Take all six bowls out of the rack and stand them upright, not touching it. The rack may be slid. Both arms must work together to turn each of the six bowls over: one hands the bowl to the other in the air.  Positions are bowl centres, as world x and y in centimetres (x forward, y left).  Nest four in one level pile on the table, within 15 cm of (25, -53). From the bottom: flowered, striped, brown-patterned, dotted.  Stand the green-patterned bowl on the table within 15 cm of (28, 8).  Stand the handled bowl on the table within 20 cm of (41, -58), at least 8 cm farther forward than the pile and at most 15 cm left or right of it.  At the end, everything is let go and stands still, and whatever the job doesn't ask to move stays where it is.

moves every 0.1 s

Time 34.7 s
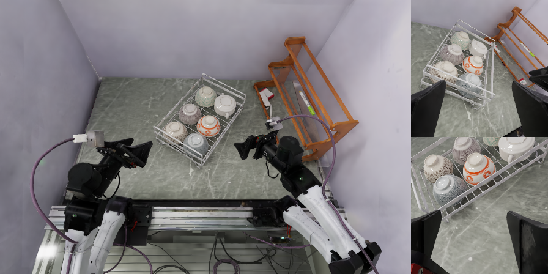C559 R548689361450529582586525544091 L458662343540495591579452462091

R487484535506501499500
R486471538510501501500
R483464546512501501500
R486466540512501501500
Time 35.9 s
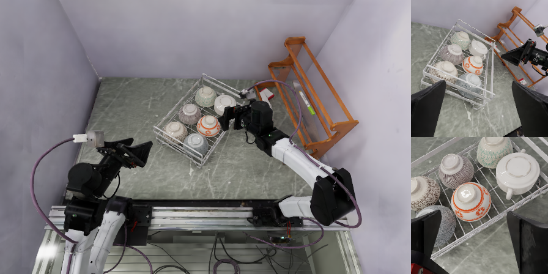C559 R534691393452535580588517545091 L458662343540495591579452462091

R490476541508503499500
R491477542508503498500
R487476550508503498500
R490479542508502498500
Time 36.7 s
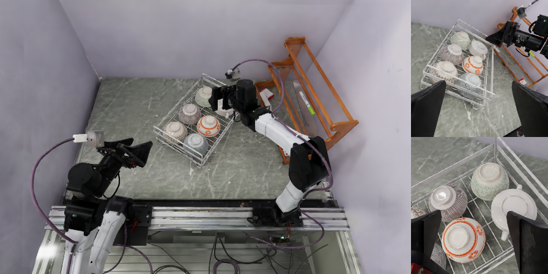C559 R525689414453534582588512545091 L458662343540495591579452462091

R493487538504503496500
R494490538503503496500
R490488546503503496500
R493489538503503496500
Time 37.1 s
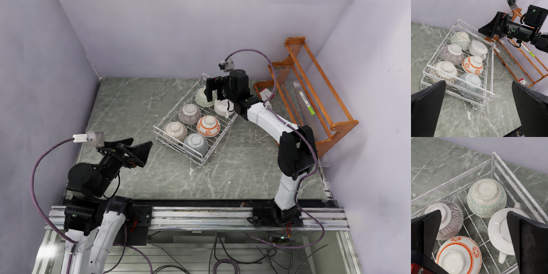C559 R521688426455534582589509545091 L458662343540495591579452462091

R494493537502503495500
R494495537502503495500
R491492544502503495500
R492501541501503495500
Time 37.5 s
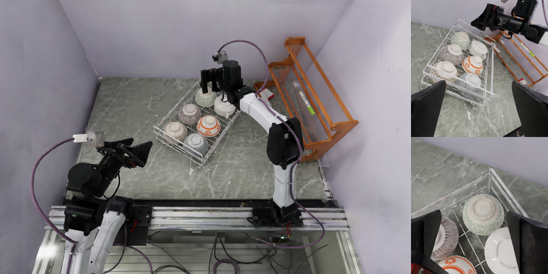C559 R516688437456535583589506545091 L458662343540495591579452462091

R495509533499503494500
R499513525498502494500
R502508518499502495500
R503505513499502496500
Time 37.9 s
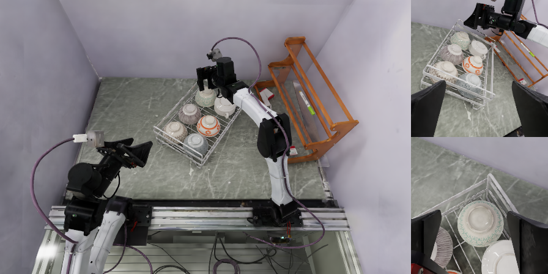C559 R513695446458540581590503544091 L458662343540495591579452462091

R505502509500502497500
R505499509501502498500
R505500509501502498500
R505500509502502499500
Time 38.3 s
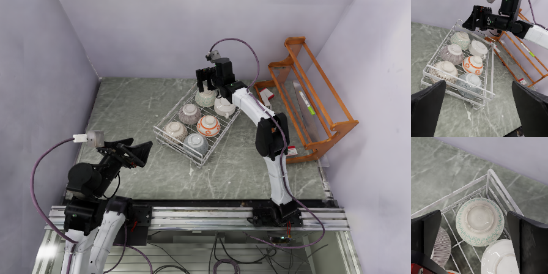C559 R513698446459543580590502544091 L458662343540495591579452462091

R504499510502502499500
R505498509502502499500
R505498509502502499500
R505495508502502499500
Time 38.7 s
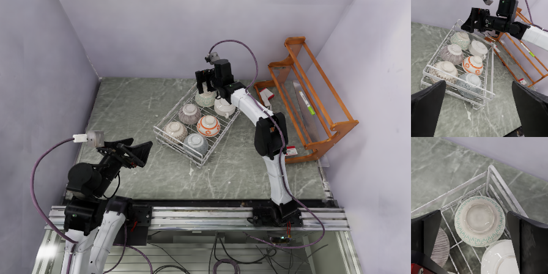C559 R513702447459545579590502544091 L458662343540495591579452462091

R505492508503502499500
R505488508503502500500
R505487508504502500500
R505487508504502500500
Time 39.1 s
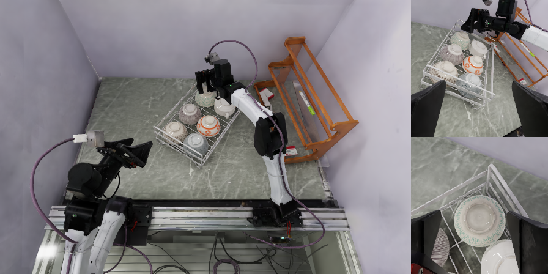C559 R513702447459545579590502544091 L458662343540495591579452462091

R506489508504502500500
R505489508504502500500
R505489507504502500500
R506489508504502500500
R506489508504502500500
R506489508504502500500
R505489507504502500500
R505489507504502500500
R505489507503502500500
R504489507503502500500
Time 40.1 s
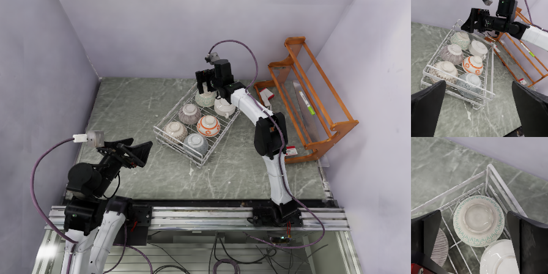C559 R513702447460545580590502544091 L458662343540495591579452462091

R504489507503502500500
R504490506503502500500
R504493505502502500500
R504494505
R504493505
R504494505
R504494505
R504493505
R504493505
R504494505
R504496505
R503498505
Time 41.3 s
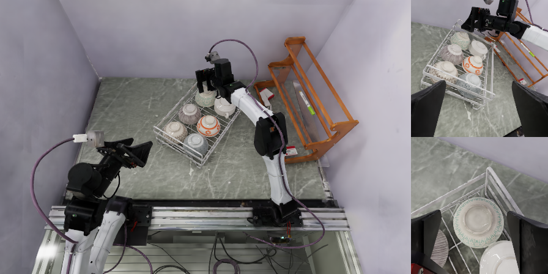C559 R513701448460545580590502544091 L458662343540495591579452462091

R503507506499502498482
R502516506498502497482
R502524506496502497478
R502525504496501497490
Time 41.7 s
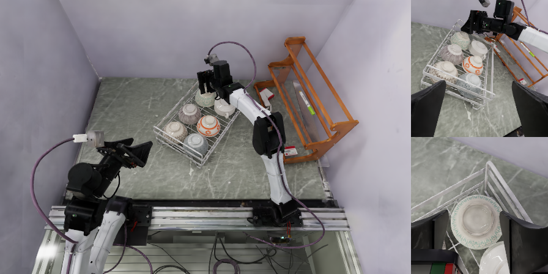C559 R513707448461548579590502543068 L458662343540495591579452462091

R502520503497501497493
R502510503
R501505504499501498500
R502504504
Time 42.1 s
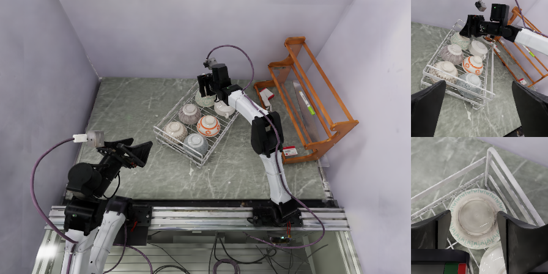C559 R513712448462551577590502543065 L458662343540495591579452462091

R502506504
R502507502499501498500
R502507502
R502507502
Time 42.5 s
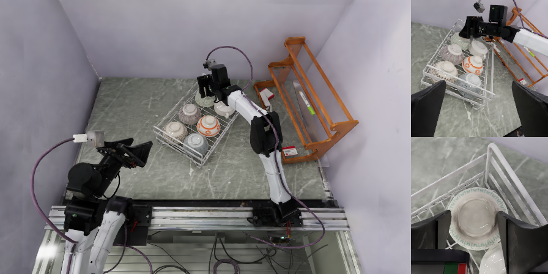C559 R513714449462552576590502543065 L458662343540495591579452462091

R502507502
R502504502
R502502502
R502502502
R502502502
R502502502
R502502502
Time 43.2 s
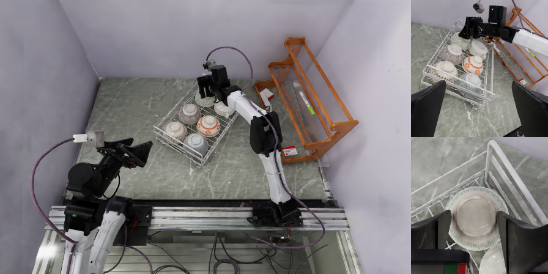C559 R513715449463553576590502543065 L458662343540495591579452462091

R502502502
R501502502
R501501501
hold
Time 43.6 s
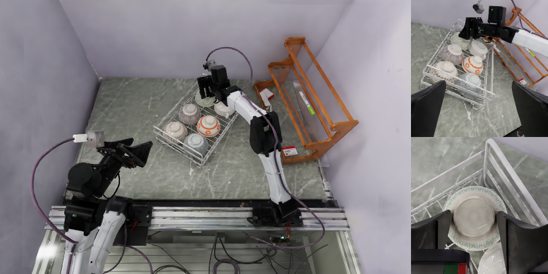C559 R514716449464553577590500543065 L458662343540495591579452462091

hold
hold
R500500501500500500460
R500500501500500500460
R501503499498500500460
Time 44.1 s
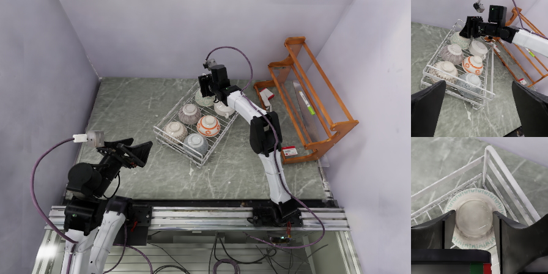C559 R513714450463551578590500543052 L458662343540495591579452462091

R501505498497500499460
R501505497497500499460
R501505498497500499460
R499492496499500500490
R498478493501500502490
R496462491504500503490
R494447489506500504490
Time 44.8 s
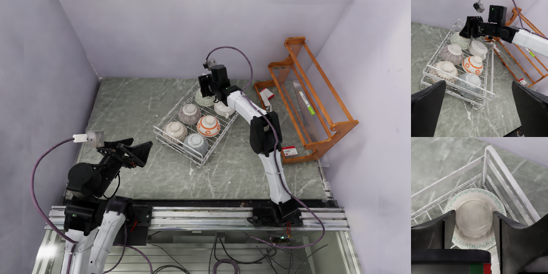C559 R513714450463551578590500543052 L458662343540495591579452462091

R495448489506500504490
R496449491506500504490
R495450493507500504490
R495451494507500504490
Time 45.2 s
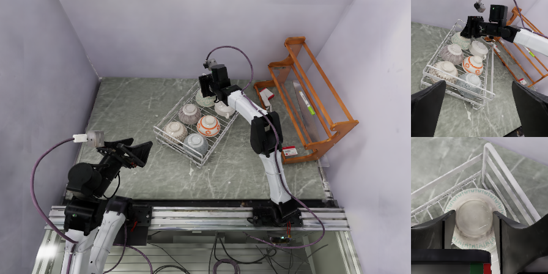C559 R514714449464552577591500542052 L458662343541495591579452462091

R495451494507500505490
R495451494507500505490
R495451495507500505490
R494451495507500505490
R494451495507500505490
R494451495507500505490
R494451495507500505490
R494451495508500505490
R495452496508500505490
R496457498507500505490
